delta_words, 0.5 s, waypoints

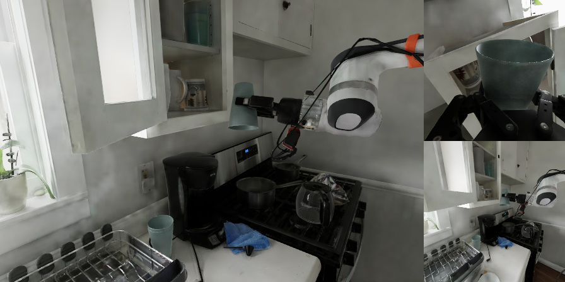R 82 45 683, -93 -13 35, -30 -32 -90, 72. Camera 584, -1 22 98, 100 2 0

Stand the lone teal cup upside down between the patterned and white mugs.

R left 45 up 60 away 21 tipaway 19 cw 4 tipright 4 close 40
